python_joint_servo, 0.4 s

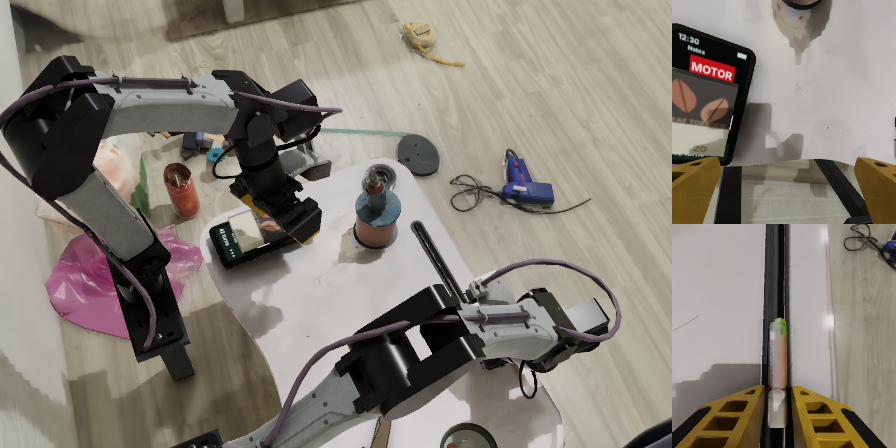R joints 2 147 107 -51 -33 -89, 467 -65 271, -1 56 -83, 100 2 0, 17. L joints 11 79 47 -54 16 -10, 229 175 390, 11 -26 -96, 35 -89 28, 94. Camera 73 -411 1346, 20 49 -85, 92 -38 0
right.servo_j([0.035, 2.557, 1.875, -0.882, -0.580, -1.549])
right.gripper.move(0.017)
left.servo_j([0.192, 1.382, 0.816, -0.946, 0.285, -0.181])
left.gripper.move(0.094)

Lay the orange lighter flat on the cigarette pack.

right.servo_j([0.037, 2.558, 1.876, -0.887, -0.562, -1.554])
right.gripper.move(0.002)
left.servo_j([0.109, 1.290, 0.832, -0.893, 0.501, -0.595])
